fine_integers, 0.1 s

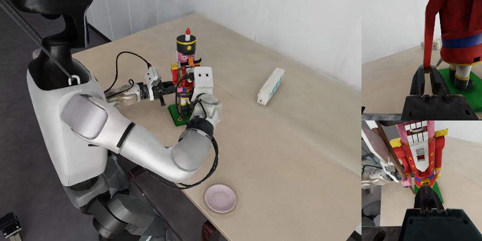R 325 -19 118, 27 87 -42, 93 -35 -13, 0. L 351 87 73, 96 -28 0, -27 -93 -25, 11. Camera -66 -547 624, 40 61 -69, 83 -56 0
32468,-1944,11833,-18467,-11582,-10646,0,35114,8715,7300,21240,-5917,22078,1081

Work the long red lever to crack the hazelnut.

32468,-1944,11833,-18467,-11582,-10646,0,35107,8722,7310,21267,-5964,22056,0
